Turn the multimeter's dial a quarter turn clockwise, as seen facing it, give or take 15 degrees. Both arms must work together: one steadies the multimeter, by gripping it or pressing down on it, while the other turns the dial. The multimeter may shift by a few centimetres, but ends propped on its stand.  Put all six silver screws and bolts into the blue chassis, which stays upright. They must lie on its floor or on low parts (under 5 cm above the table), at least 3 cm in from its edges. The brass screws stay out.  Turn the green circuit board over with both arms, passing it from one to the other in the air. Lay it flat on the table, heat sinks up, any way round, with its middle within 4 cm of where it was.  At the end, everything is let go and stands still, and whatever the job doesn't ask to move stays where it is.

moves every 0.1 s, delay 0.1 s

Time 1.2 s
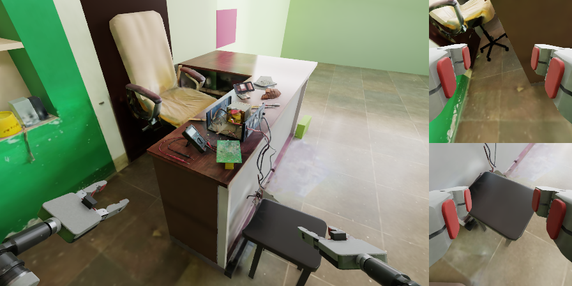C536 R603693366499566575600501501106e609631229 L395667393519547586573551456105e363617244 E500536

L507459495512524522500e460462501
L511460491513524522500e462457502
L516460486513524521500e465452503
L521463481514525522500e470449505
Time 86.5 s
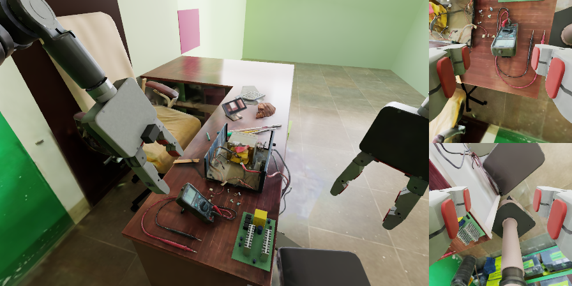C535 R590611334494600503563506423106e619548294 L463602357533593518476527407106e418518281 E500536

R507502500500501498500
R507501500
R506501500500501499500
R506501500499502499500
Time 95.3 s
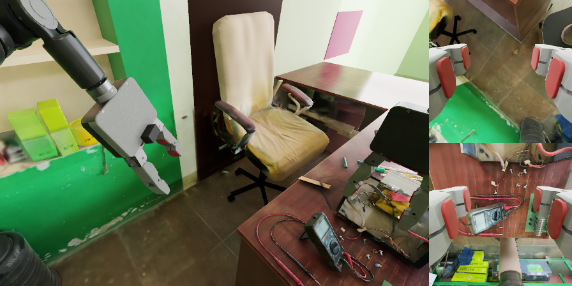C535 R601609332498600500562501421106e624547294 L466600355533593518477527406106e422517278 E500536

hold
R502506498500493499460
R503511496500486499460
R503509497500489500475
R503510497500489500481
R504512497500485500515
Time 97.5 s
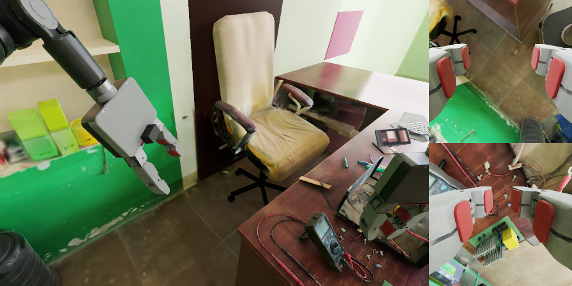C535 R607630326499600501600500506039e636564289 L466600355533593518477527406106e422517278 E500536

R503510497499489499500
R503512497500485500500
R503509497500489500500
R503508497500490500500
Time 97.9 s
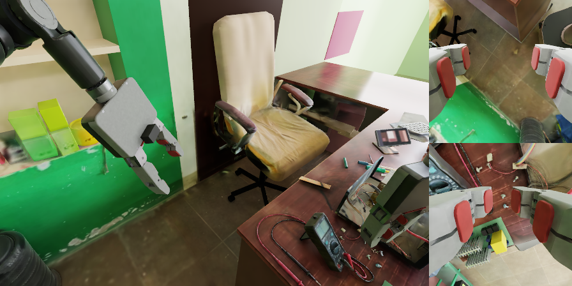C535 R608634325500600501597500525038e638567287 L466600355533593518477527406106e422517278 E500536

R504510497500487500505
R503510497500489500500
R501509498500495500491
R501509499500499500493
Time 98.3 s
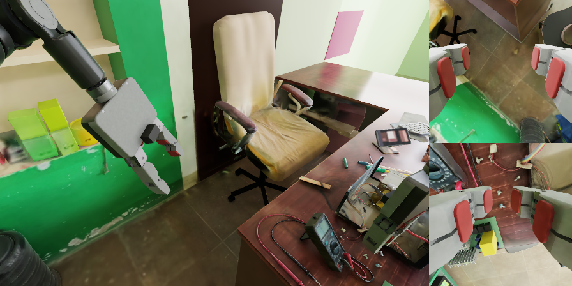C535 R610638324500600501592500540029e640570285 L466600355533593518477527406106e422517278 E500536

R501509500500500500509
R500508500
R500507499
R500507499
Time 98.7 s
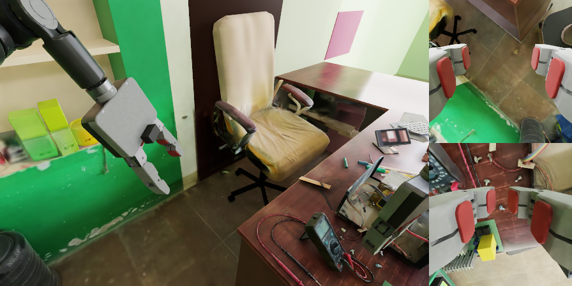C535 R610641324500600501592500540026e640572284 L466600355533593518477527406106e422517278 E500536

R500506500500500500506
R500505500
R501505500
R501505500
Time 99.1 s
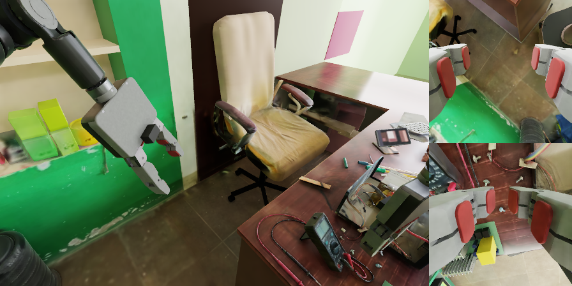C535 R610644324499600501592500540026e641573284 L466600355533593518477527406106e422517278 E500536

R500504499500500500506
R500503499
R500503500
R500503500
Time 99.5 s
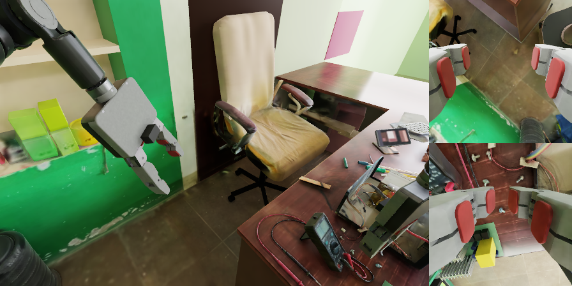C535 R610645324499600502592500540026e641574283 L466600355533593518477527406106e422517278 E500536

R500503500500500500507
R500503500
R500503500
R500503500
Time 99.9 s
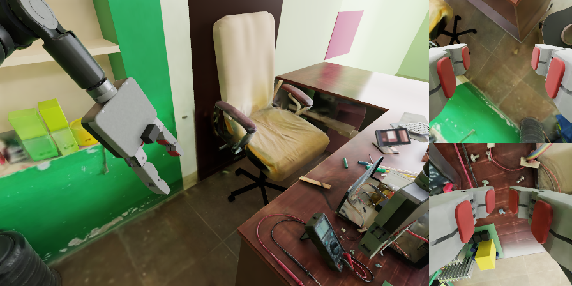C535 R610646324499600502592500540027e641575283 L466600355533593518477527406106e422517278 E500536

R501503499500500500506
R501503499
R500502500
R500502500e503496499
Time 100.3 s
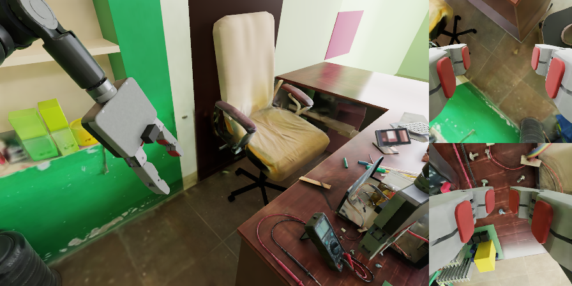C535 R610647324499600502592500540027e641576283 L466600355533593518477527406106e422517278 E500536

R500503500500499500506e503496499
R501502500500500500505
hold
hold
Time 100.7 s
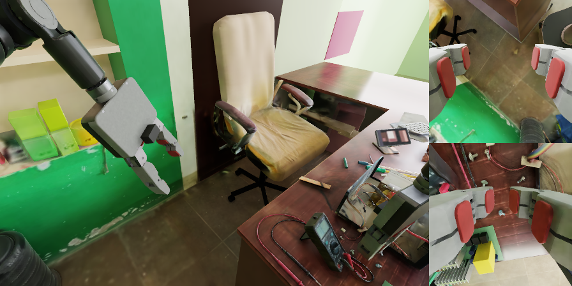C535 R610648324499600502592500540028e642575282 L466600355533593518477527406106e422517278 E500536

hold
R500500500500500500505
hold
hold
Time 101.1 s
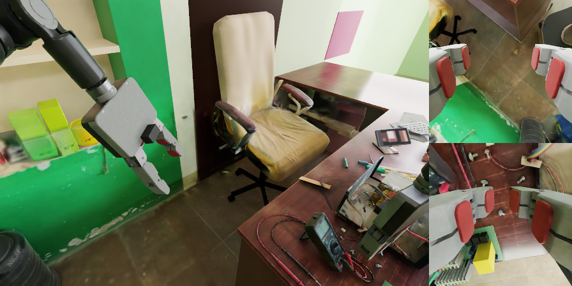C535 R610648324499600502592500540028e642575282 L466600355533593518477527406106e422517278 E500536

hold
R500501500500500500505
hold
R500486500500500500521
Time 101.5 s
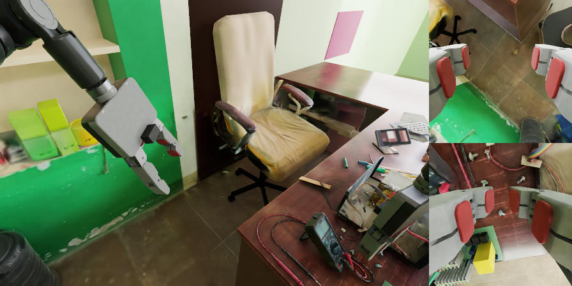C535 R610648324499600502592500540028e642574282 L466600355533593518477527406106e422517278 E500536

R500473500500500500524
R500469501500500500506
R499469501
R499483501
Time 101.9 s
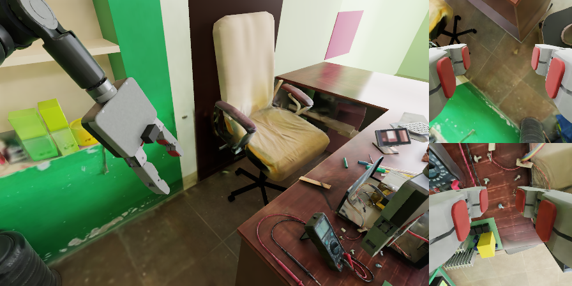C535 R610638324500600501592500540050e641569284 L466600355533593518477527406106e422517278 E500536

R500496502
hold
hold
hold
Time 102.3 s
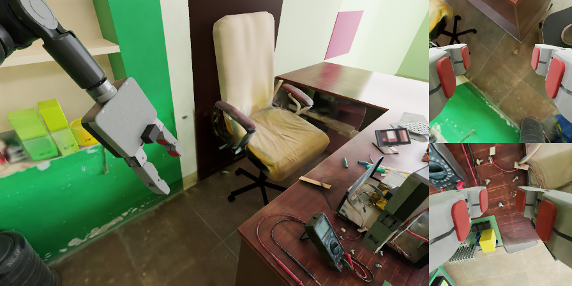C535 R610635324499600502592500540051e641567285 L466600355533593518477527406106e422517278 E500536

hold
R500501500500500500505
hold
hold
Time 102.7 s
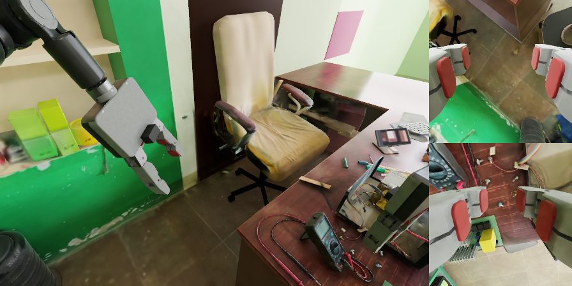C535 R610635324499600502592500540052e641567285 L466600355533593518477527406106e422517278 E500536

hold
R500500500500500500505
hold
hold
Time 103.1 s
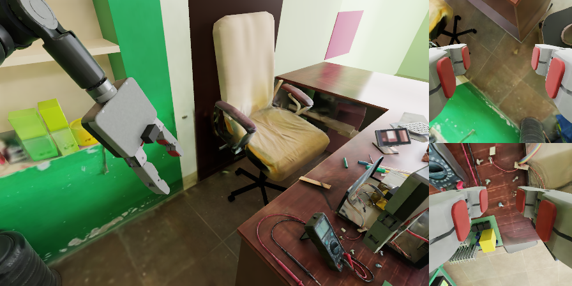C535 R610635324499600502592500540053e641567285 L466600355533593518477527406106e422517278 E500536

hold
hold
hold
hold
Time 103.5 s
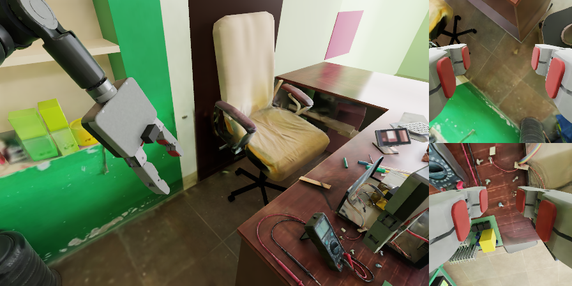C535 R610635324499600502592500540053e641567285 L466600355533593518477527406106e422517278 E500536

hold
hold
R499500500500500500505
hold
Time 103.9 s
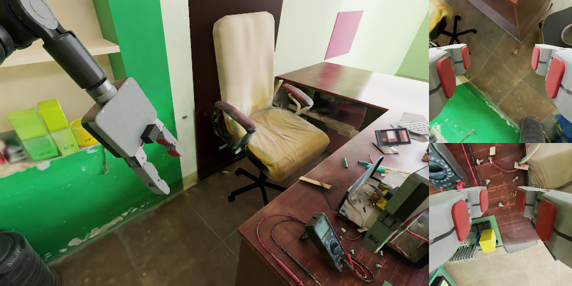C535 R610635324499600502592500540053e641567285 L466600355533593518477527406106e422517278 E500536

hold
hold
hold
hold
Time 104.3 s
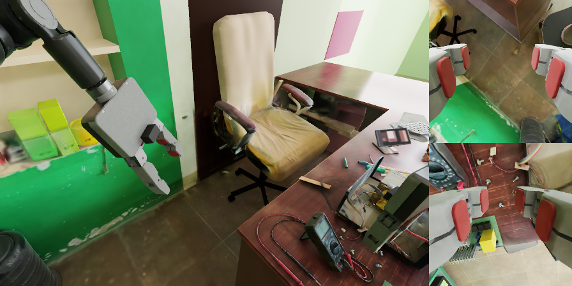C535 R610635324499600502592500540052e640567285 L466600355533593518477527406106e422517278 E500536

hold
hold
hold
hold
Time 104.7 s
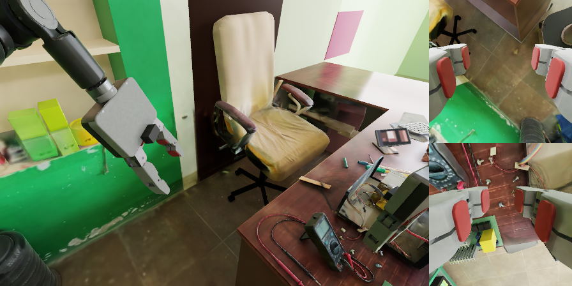C535 R610635324499600502592500540050e640567285 L466600355533593518477527406106e422517278 E500536

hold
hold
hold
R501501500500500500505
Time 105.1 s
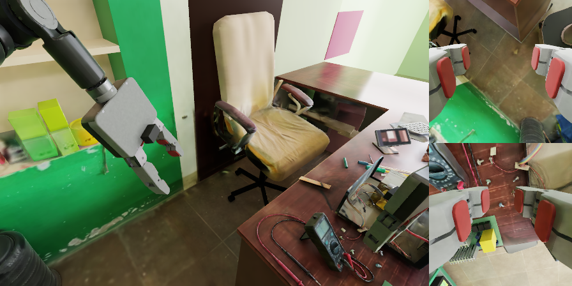C535 R610635324499600502592500540050e640567285 L466600355533593518477527406106e422517278 E500536

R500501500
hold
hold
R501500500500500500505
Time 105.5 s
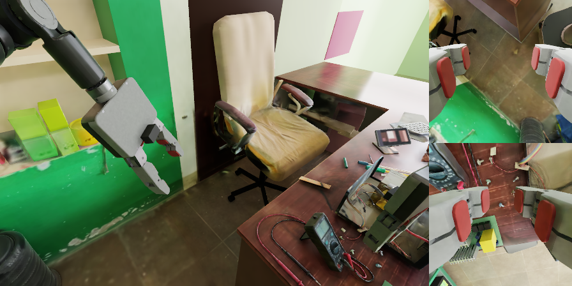C535 R610635324499600502592500540050e640567285 L466600355533593518477527406106e422517278 E500536

hold
hold
hold
hold
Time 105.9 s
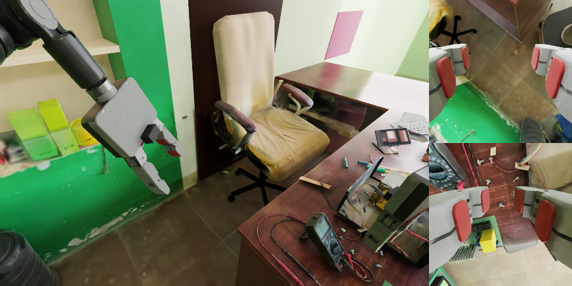C535 R610635324499600502592500540049e640567285 L466600355533593518477527406106e422517278 E500536

hold
hold
hold
hold
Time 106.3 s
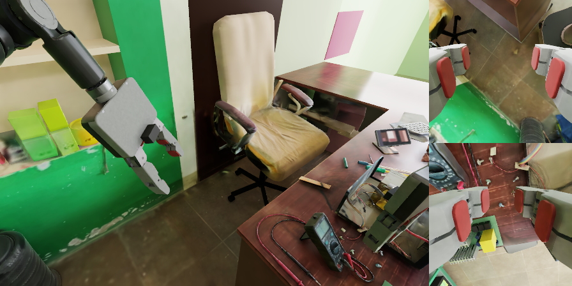C535 R610635324499600502592500540048e640567285 L466600355533593518477527406106e422517278 E500536

hold
hold
hold
hold
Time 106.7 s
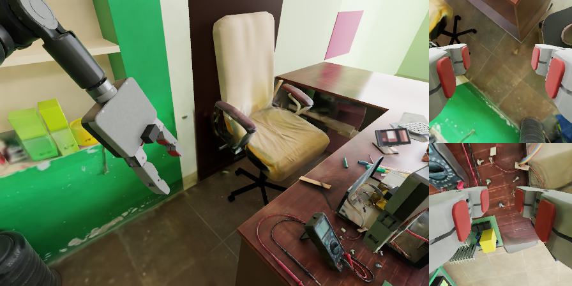C535 R610635324499600502592500540048e640567285 L466600355533593518477527406106e422517278 E500536

R500500500500500500505
hold
hold
hold
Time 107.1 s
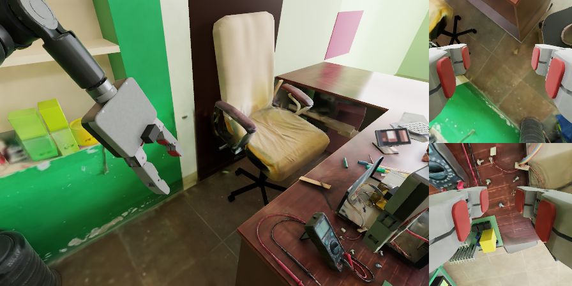C535 R610635324499600502592500540049e640567285 L466600355533593518477527406106e422517278 E500536

hold
hold
hold
hold
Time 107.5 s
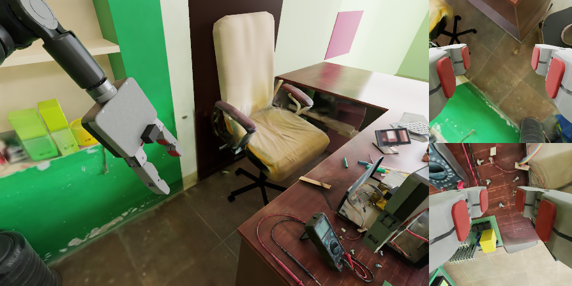C535 R610635324499600502592500540050e640567285 L466600355533593518477527406106e422517278 E500536

hold
hold
hold
hold
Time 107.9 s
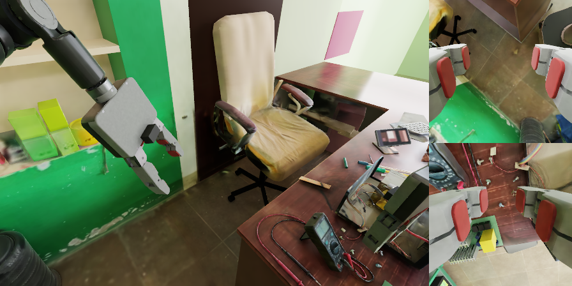C535 R610635324499600502592500540051e640567285 L466600355533593518477527406106e422517278 E500536

hold
R500501500500500500505
R499501500
hold
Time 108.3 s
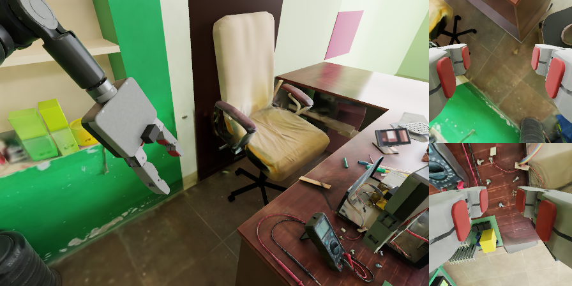C535 R610635324499600502592500540051e640567285 L466600355533593518477527406106e422517278 E500536

hold
R500500500500500500505
hold
hold
